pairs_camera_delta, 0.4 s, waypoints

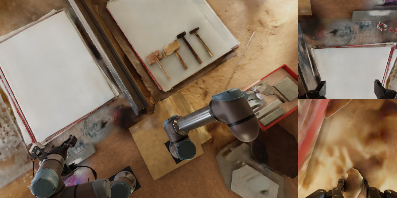R 594 67 1417, 8 26 96, -55 82 -17, 36. L -407 201 868, -25 -24 94, -86 51 -10, 87. Camera 1408, 0 -18 -98

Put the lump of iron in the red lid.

R: position x=+0 y=-1 z=-6 rotation rx=-0.1 ry=-0.2 rz=+0.2 grip=-36 | L: grip=+1
